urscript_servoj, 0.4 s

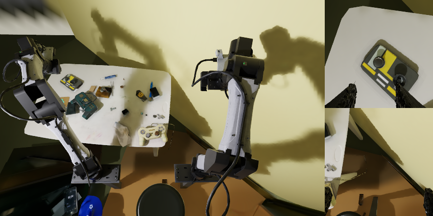R joints -12 77 99 -84 -7 -11, 278 -265 312, 47 3 -88, 1 -100 -3, 94. L joints 30 127 117 -49 10 22, 494 484 144, 52 10 -85, 11 -99 -5, 42. Camera -137 -45 862, 49 -3 -87, -1 -100 3
servoj([-0.2158, 1.3487, 1.7238, -1.4692, -0.1247, -0.1922]) # right
rq_move(0) # right
servoj([0.5249, 2.2212, 2.0407, -0.8478, 0.1780, 0.3755]) # left
rq_move(142) # left

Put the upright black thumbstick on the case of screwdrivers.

servoj([0.5285, 2.2054, 2.0330, -0.8349, 0.1831, 0.3698]) # left
rq_move(141) # left
